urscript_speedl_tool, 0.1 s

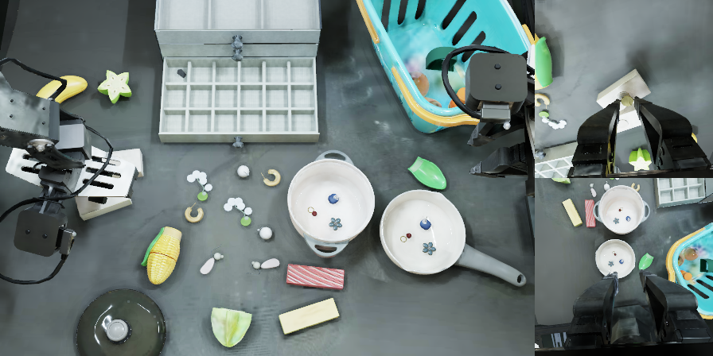R 235 630 272, -43 90 3, 9 1 100, 25. L -227 807 294, -2 100 0, -98 -2 21, 15. Camera 850, 1 93 36, 100 -1 0

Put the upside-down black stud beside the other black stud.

speedl(in_tool([0.000, 0.000, 0.000, 0.00, 0.00, 0.00]), a=5) # right
rq_move(158) # right
speedl(in_tool([0.000, 0.003, 0.004, 0.00, 0.00, 0.00]), a=5) # left
rq_move(219) # left
